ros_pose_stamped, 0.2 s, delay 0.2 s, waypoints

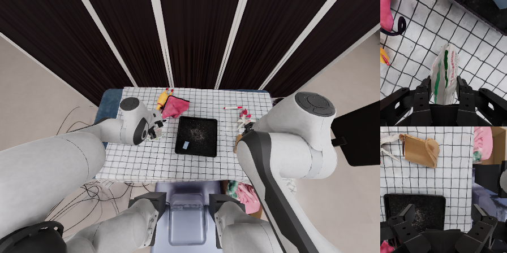R 330 -254 323, -1 -1 -100, -100 3 1, 85. L 440 218 141, 1 2 -100, -89 -45 -1, 34. Camera 194 -15 852, 38 1 -92, 3 -100 0
right_pose: {position: {x: 0.3301, y: -0.2543, z: 0.3229}, orientation: {x: 0.697, y: -0.717, z: -0.001, w: 0.006}}
right_gripper: {position: 0.0850}
left_pose: {position: {x: 0.4401, y: 0.2178, z: 0.1411}, orientation: {x: -0.851, y: 0.525, z: 0.002, w: 0.010}}
left_gripper: {position: 0.0344}

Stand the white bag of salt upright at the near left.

left_pose: {position: {x: 0.4398, y: 0.2154, z: 0.1426}, orientation: {x: -0.854, y: 0.520, z: 0.001, w: 0.001}}
left_gripper: {position: 0.0004}
